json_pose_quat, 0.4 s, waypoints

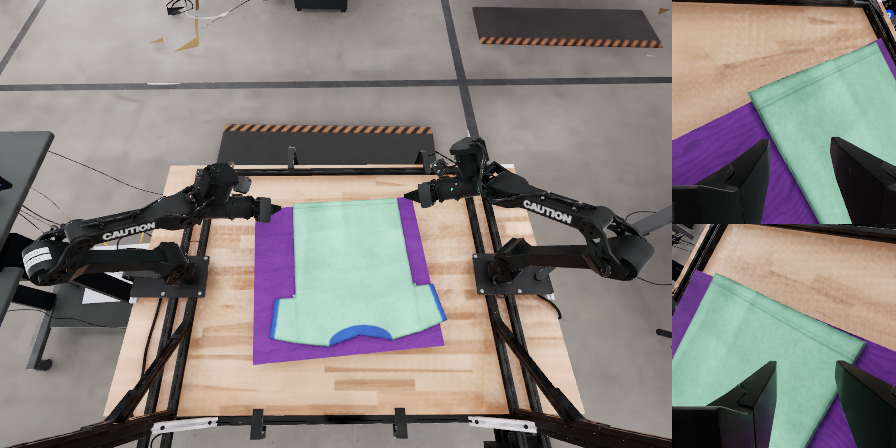R 189 -200 162, 20 78 -60, 53 -60 -60, 31. L 154 186 157, 31 -73 -60, -42 -68 60, 31. Camera -253 8 928, 42 0 -91, -1 -100 -1
{"right": {"position": [0.189, -0.200, 0.162], "rotation": [0.396, -0.870, -0.207, -0.209], "gripper": 0.031}, "left": {"position": [0.154, 0.186, 0.157], "rotation": [0.377, 0.885, -0.138, 0.236], "gripper": 0.031}}

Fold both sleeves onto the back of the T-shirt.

{"right": {"position": [0.138, -0.212, 0.167], "rotation": [0.301, -0.829, -0.416, -0.219], "gripper": 0.030}, "left": {"position": [0.102, 0.187, 0.164], "rotation": [0.280, 0.855, -0.364, 0.242], "gripper": 0.030}}
